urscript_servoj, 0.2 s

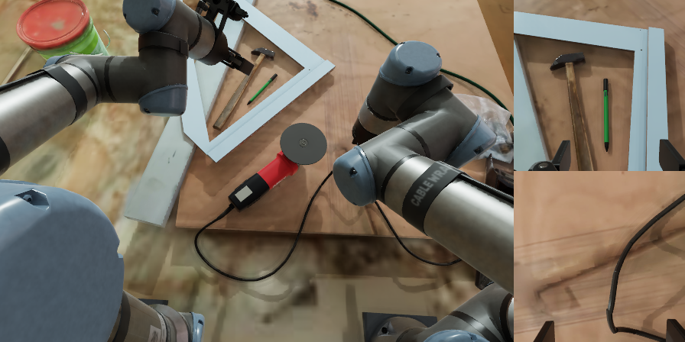R joints -58 -86 -126 -57 90 132, 411 -204 106, -1 0 -100, -99 17 1, 88. L joints -89 -100 -112 -28 70 30, 618 89 201, 47 -33 -82, -57 -82 0, 74. Camera 71 -3 752, 42 4 -91, 5 -100 -2
servoj([-1.0065, -1.5064, -2.2045, -1.0027, 1.5739, 2.2972]) # right
rq_move(0) # right
servoj([-1.5584, -1.7431, -1.9632, -0.4935, 1.2285, 0.5262]) # left
rq_move(39) # left

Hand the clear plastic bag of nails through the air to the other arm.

servoj([-1.0020, -1.5013, -2.2149, -1.0002, 1.5682, 2.3059]) # right
rq_move(1) # right
rq_move(38) # left
